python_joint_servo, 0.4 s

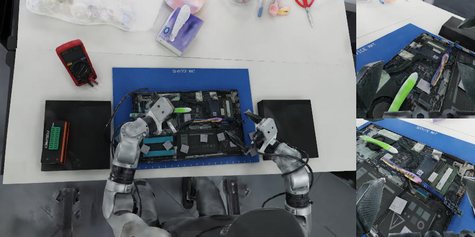R joints -9 -40 -8 -28 32 49 36, 294 -138 91, 65 61 -45, 65 -75 -8, 86. L joints -28 24 -5 2 -23 29 -47, 338 29 88, 46 -86 -23, -84 -51 21, 86. Camera 150 200 858, 20 -20 -96, -3 -98 19
right.servo_j([-0.166, -0.691, -0.148, -0.487, 0.563, 0.856, 0.636])
right.gripper.move(0.086)
left.servo_j([-0.490, 0.414, -0.090, 0.042, -0.401, 0.504, -0.828])
left.gripper.move(0.086)

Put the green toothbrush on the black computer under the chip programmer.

left.servo_j([-0.598, 0.535, -0.168, 0.040, -0.361, 0.624, -0.892])
left.gripper.move(0.041)
